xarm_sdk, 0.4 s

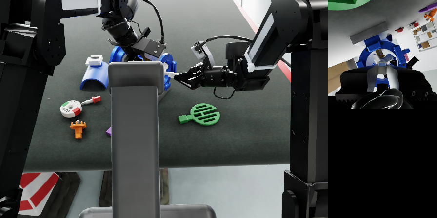R 446 -74 94, 40 88 -25, -79 47 39, 15. L 499 17 99, 20 -41 -89, 80 -46 39, 25. Camera -163 -18 507, 75 -2 -66, -3 -100 -1
right.set_servo_cartesian([445.7, -73.7, 93.6, 122.9, 62.5, -174.6])
right.set_gripper_position(149)
left.set_servo_cartesian([498.9, 17.0, 98.9, 156.3, 13.3, 54.0])
left.set_gripper_position(246)

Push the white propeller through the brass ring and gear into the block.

right.set_servo_cartesian([447.3, -70.5, 93.7, 122.9, 62.4, -174.7])
right.set_gripper_position(0)
left.set_gripper_position(0)
